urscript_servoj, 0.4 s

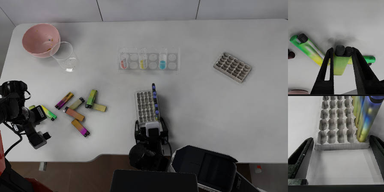R joints 69 127 -42 -51 -55 32, 277 10 14, 92 14 -36, 14 -99 -2, 77. L joints 17 103 -51 28 2 163, 269 416 24, 15 10 -98, -54 84 1, 22. Camera 8 -15 868, 40 5 -92, 3 -100 -4
servoj([1.2071, 2.2227, -0.7390, -0.8897, -0.9599, 0.5636]) # right
rq_move(47) # right
servoj([0.2966, 1.7923, -0.8972, 0.4843, 0.0385, 2.8471]) # left
rq_move(195) # left

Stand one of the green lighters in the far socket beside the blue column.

rq_move(78) # right
servoj([0.2958, 1.7273, -1.0428, 0.6658, 0.0431, 2.8389]) # left
rq_move(255) # left
